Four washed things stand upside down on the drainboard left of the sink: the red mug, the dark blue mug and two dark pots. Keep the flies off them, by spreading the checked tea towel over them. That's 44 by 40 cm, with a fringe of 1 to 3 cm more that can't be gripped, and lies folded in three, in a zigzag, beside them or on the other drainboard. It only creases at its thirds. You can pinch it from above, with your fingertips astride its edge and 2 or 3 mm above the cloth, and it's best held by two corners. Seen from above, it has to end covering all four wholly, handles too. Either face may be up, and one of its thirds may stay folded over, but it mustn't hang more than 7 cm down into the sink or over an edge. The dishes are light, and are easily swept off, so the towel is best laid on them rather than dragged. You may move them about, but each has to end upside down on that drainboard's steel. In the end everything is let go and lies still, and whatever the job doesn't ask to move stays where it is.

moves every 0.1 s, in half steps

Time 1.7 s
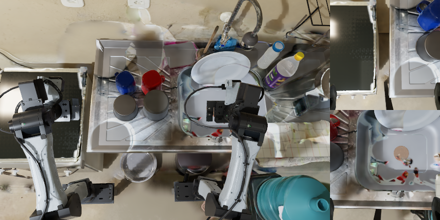C572 R565715317498587549600501503098 L430717317501588547600497502098

R526514500498512502494
R552530501496524504494
R562536502494528504500
R568534506496530506493
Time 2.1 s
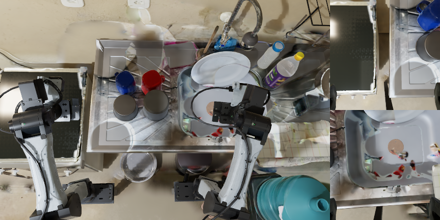C572 R573720315502589545600502492092 L430717317501588547600497502098

R571534512498532506493
R567534512498530506500
R565538512498532506493
R569538514498532506493
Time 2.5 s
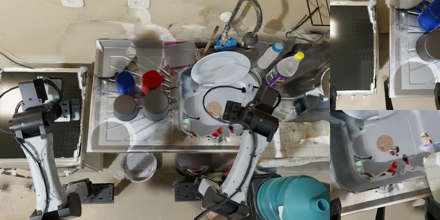C572 R583726316507591541597504475082 L430717317501588547600497502098

R567534512498532506500
R573538512498534506493
R575540511498536506493
R571538508498532504500
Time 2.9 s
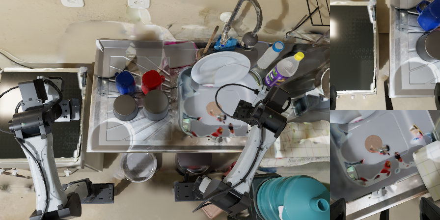C572 R594732316510592537591507459074 L430717317501588547600497502098

R575538509496534504493
R579540507496536504493
R574538505496534504500
R576538505496536504493
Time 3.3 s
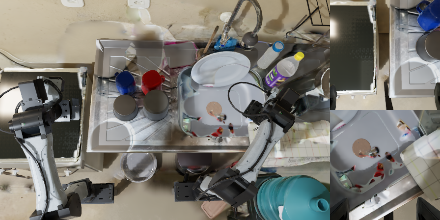C572 R605739317512594532582508444066 L430717317501588547600497502098

R579538507496536502493
R575534507496534502500
R581532507496536502493
R585526509498538500493
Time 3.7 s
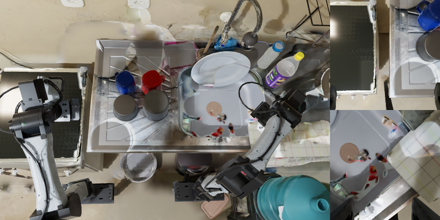C572 R615747316512596525572508431057 L430717317501588547600497502098

R583516509500536498500
R585518509498538498493
R587522509498538498493
R583522507498536498500
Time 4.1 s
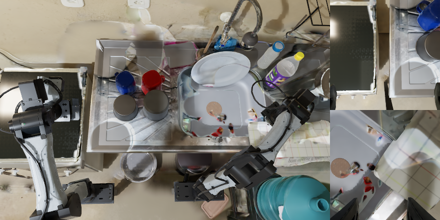C572 R627753317515597520558507419049 L430717317501588547600497502098

R582528505496538500494
R582532503494540502495
R576526503496536502500
R572536500494538504500
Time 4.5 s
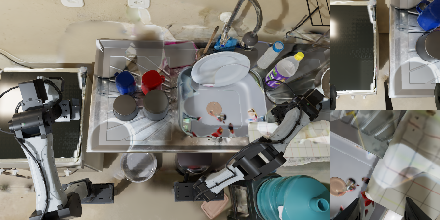C572 R638759318516598515543506410044 L430717317501588547600497502098

R570542496492540506500
R562536496492536506500
R558546492491538509495
R549546489489536511495
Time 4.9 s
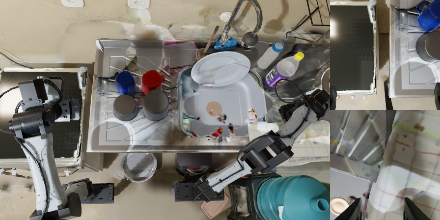C572 R649766320516598511527506404041 L430717317501588547600497502098

R543546489489536513500
R527534486489526511500
R517528483489524511500
R513524483491520511500
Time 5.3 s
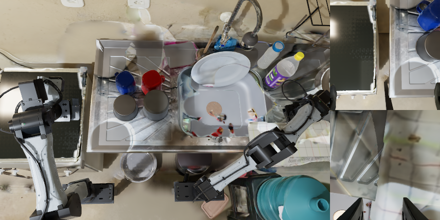C572 R655772321514599507516505401040 L430717317501588547600497502098

R517522485491520511500
R513526481491518511500
R509526481489516511500
R503524482489514511500
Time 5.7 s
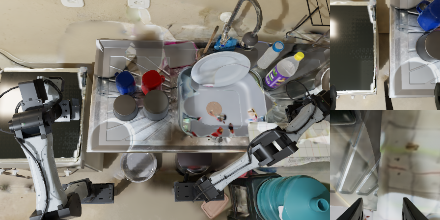C572 R658775321512599505509504400040 L430717317501588547600497502098

R505520484491514509500
R505522482491514509500
R505522480491512509500
R503518480491510509500
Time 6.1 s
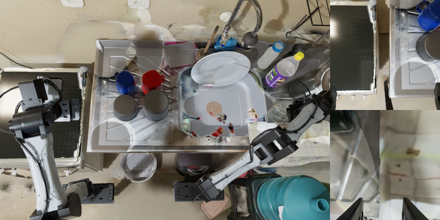C572 R660777321511599504504504400040 L430717317501588547600497502098

R499514480491508509500
R495510482490506507500
R495508482492504506500
R493508482492504506500
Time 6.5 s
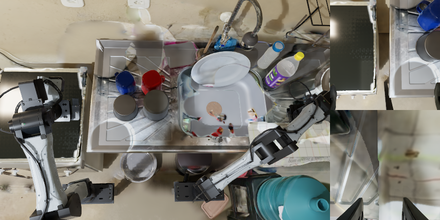C572 R660777321510599504503503400040 L430717317501588547600497502098

R493508482492504506500
R495508484492504504500
R497506488494502504500
R498504492
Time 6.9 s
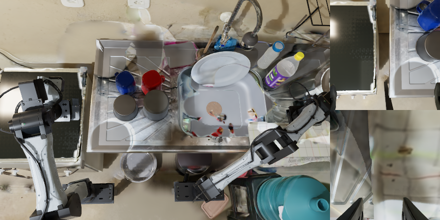C572 R659778319508600500501500400040 L430717317501588547600497502098

hold
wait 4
R500514500500500502500
R500526498500500504500
R500528498
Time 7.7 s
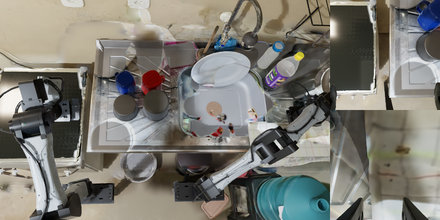C572 R659779318507600500501500400040 L430717317501588547600497502098

R500536498500500506500
R498540500500500506500
R498544502500498506500
R498540504502498506500
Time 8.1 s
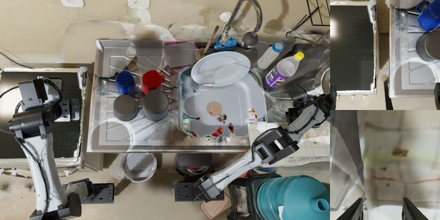C572 R659782318505600498500498400040 L430717317501588547600497502098

R498536506
R498534506
R498534506
R498534506
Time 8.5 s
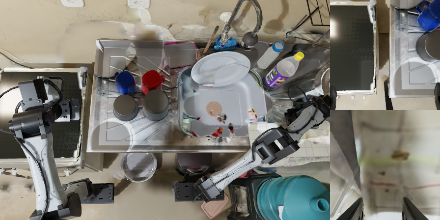C572 R659784317504600498500498400040 L430717317501588547600497502098

R499528508
R499524508
R499518508504498502492
R499518508504498502492
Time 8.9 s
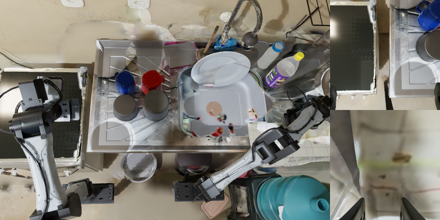C572 R659785317505600498500498400034 L430717317501588547600497502098

R496518506504498504495
R496518506
R496516506
R498512506
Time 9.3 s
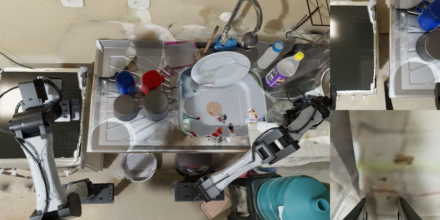C572 R659787317504600499500499400032 L430717317501588547600497502098

R498508504502498502491
R498502502502498500491
R498502502502498500495
R498502502
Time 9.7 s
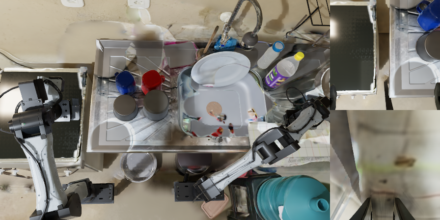C572 R659787317504600499500499400023 L430717317501588547600497502098

R496500502
R496500502
R496500502500498502489
R496500502500498502489
R496500504500498502494
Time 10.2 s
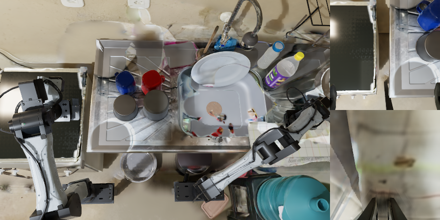C572 R660787317503600499500499400014 L430717317501588547600497502098

R498500504
R498500504
R498500504
R498500502500500500487
R500500500500500500487
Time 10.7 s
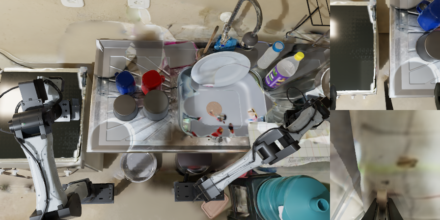C572 R660787318503600500501500400009 L430717317501588547600497502098

R500500498500500500492
R500500498498500500492
R500500498498500500492
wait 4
R478494497 L516506499498506500500
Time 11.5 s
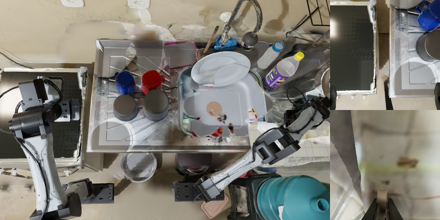C572 R660787318503600500501500400009 L430717317502588547600497502098

R456486497500502504492 L530510498498512502500
R426486497 L550518497496520502492
R400484496498502506492 L564520496498526504492
R408482500 L554510497500522504500
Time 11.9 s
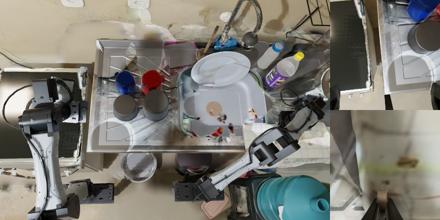C572 R651787316502600499502499400009 L439721317507591542600497491091

R408482504 L552506497504520506493
R410482506 L554502497506522506493
R408482502 L556506497504522506500
R402480504 L560506496504524506494
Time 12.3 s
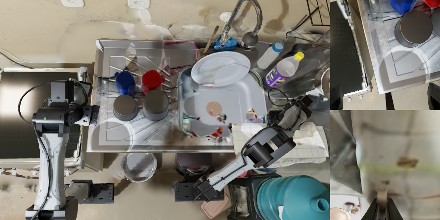C572 R639787316502600497502497400009 L448724316511592539597498477083

R400480504504504502492 L560508498504524506494
R406478502506504502492 L556510499504522504500
R402478502506504504492 L558510498504522504493
R400478502506506502492 L560512500502522504493
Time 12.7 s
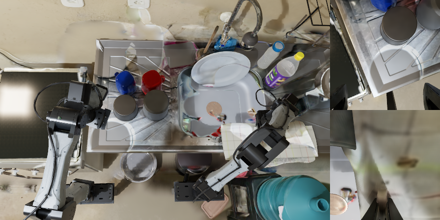C572 R626787316501600496503496400009 L458727315514592536593500463075

R406478502506506502492 L558512502502522504500
R402476502506506502492 L560516504500522504494
R402476502508506501492 L563524506498522506494
R408476500508506501492 L560526504498522504500
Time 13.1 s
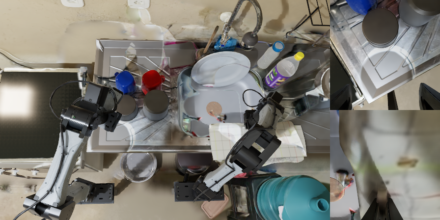C572 R612787316501600495504495400009 L469730314518593532587501450068

R404474500508506501492 L560526504498522504493
R404474502510508501492 L562524504498524504493
R410472502510508501492 L563522506498524504500
R408470502512508501492 L566522506498526504494
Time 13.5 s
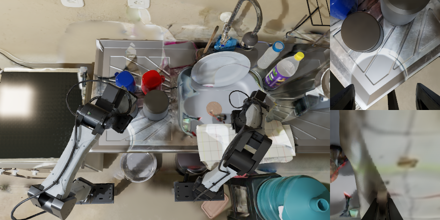C572 R598788315499600493504493400009 L478735313520594527580500440060

R410468504514508499492 L568520506500528504494
R426468503514508497492 L558512504502524504500
R426468505512510497492 L563510506502526502495
R426472505512510499492 L567508508502528502495
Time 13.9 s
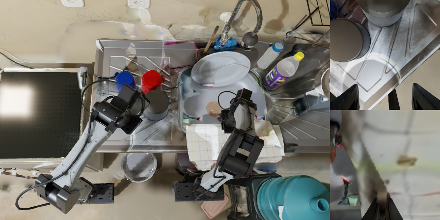C572 R586787316500600494504494400009 L487739312520596521572500431052

R416474503512510499492 L577510507502532502493
R418474501512508499492 L577508507504532500495
R440472502512510499492 L557500509504524500500
R452474501514510499492 L551496509504522498495
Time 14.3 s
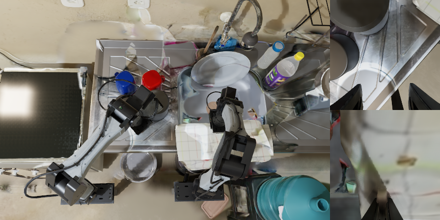C572 R575787316500600494505494400009 L496743312520597516563500422046

R458476499512510499492 L547492509504520498495
R458476497512508499492 L546496505504520498500
R462476498512508499492 L544496501502518498500
R472476500512508499492 L534494502502514496500
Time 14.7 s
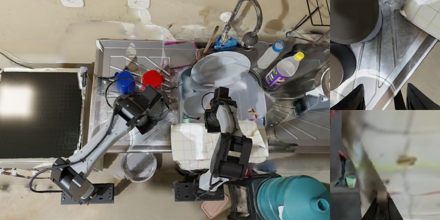C572 R570787316501600494503494400009 L501745312520597515557501418043

R478478499512506499492 L532492504502514496500
R478482499512506497492 L530492502502512496500
R478484499512504495492 L534492502502514496500
R478486499512504495492 L534494500502514496500
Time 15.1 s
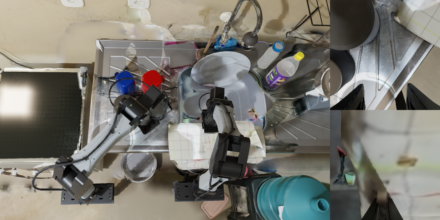C572 R567788316501600494503494400009 L503745312520597514555501416043

R480486499512504495492 L534494502502514496500
R488482499512506495492 L528492502502512496500
R494480498512506495492 L524490503502510496500
R498478500512504495492 L520488503502508494500
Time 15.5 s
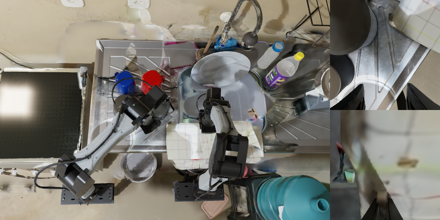C572 R565789316501600494502494400009 L505746312520597514552501415043

R500478498512504495492 L520488501502506494500
R500478498512504495492 L520488501500506494500
R500478498512504495492 L518488501500506494500
R500478500510502495492 L516492499500506496500
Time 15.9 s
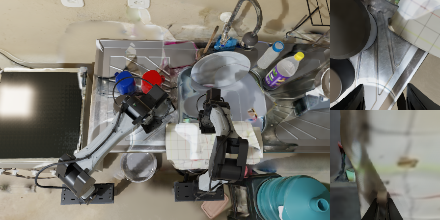C572 R565788316502600497501497400009 L506745313522597514551501414043

R502484502506502498492 L510496497
R502492500 L504500496
hold
hold
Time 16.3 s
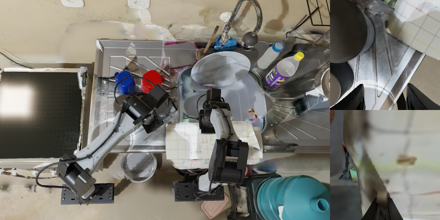C572 R565786316503600499500499400009 L507744313523596514550500413043

hold
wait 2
R502500500500500498518
R502502500500498498518
R502502500500498500514
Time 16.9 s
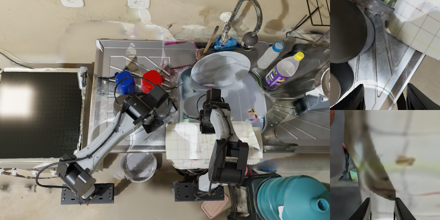C572 R565786316504600499500499400025 L507744313523596514550500413043

hold
R508472501500498504512 L510508501
R518444501500500504512 L522514503500502502500
R544440503500498506509 L540526504499510508500
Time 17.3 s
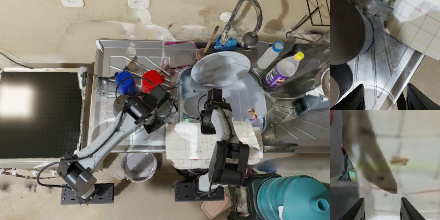C572 R567783315504600499499499400037 L509745312523597512548500413043

R569446508502498506500 L555534507499518512500
R574466503498494506500 L553536509499520514500
R572478500497492508500 L547538507501524516500
R572484504497488508500 L543538507501524518500
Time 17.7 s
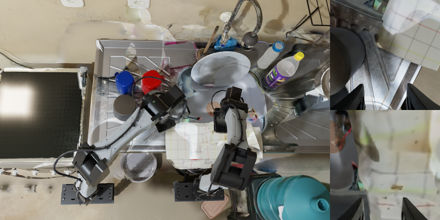C572 R580777315504600501496501400039 L520751314520598508538500408043

R572490506497488508500 L539536508501526520500
R574500505495488510500 L538542506499526522500
R574502505495488510500 L534548504499528524500
R573502508497488510500 L530548502499526524500
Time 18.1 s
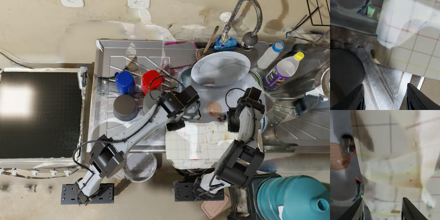C572 R594775315504600501496501400039 L530757315515599506525502403043

R573504510497488510500 L524560503497528524500
R567506510497488510500 L516566503496526524500
R561510508497490510500 L510566503495524522500
R537510508497490510500 L498550502497516520500
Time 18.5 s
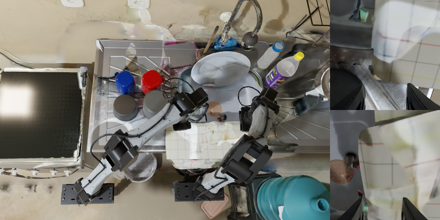C572 R606775316504600500497500400039 L535766316509600502513501401043

R526510506499492510500 L494542498499514516500
R520512507499492510500 L492534499499512514500
R525512508499494510500 L494534500499512514500
R523514509499494510500 L494538502499510514500
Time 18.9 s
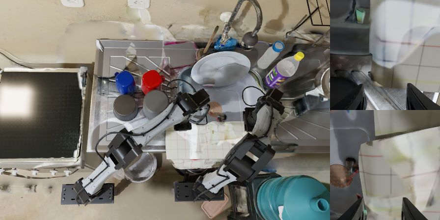C572 R610775315504600500499500400039 L536770316506600501507500400043

R519514509499494510500 L492538500499508514500
R515512509499496510500 L490532499499508512500
R515512509501496510500 L492528500499508512500
R515512509501496510500 L494528500499506512500
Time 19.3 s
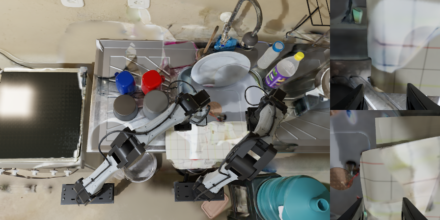C572 R612775316504600499499499400039 L537774317504600500504499400043

R515514509501496510500 L494530500499506512500
R511514509501496510500 L488526497499504512500
R507514510501496510500 L486520495499504512500
R503512510501496510500 L486514497501502510500
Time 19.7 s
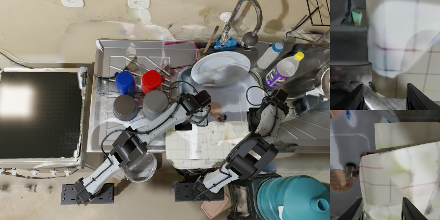C572 R613775315504600499499499400039 L538776317504600499503499400043

R503512512501496510500 L486514497501502510500
R503512512501496510500 L486514495499502510500
R503512510501498510500 L486514495499502510500
R500512506500498508500 L486514495499502510500
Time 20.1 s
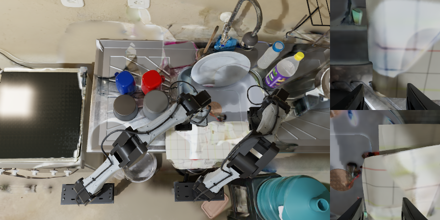C572 R614776316501600499500499400039 L537776317503600500502500400043

R498506502 L488512495499500508500
L490508497498500506500
L494506496
L496504496
